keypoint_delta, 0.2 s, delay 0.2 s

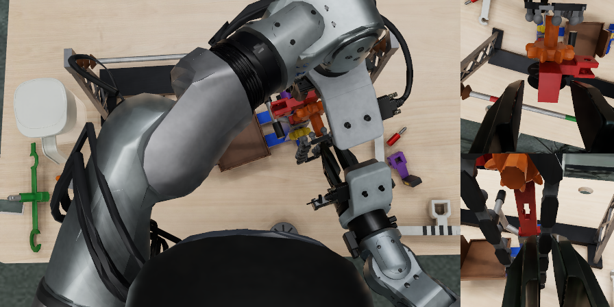R 132 670 134, -33 27 91, 94 6 33, 9. L 98 575 186, 1 100 0, -94 1 -33, 38. Camera 821, 0 98 18, 100 0 0

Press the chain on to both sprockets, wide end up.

R497500510509500503493499498 L500515499493499499502500502
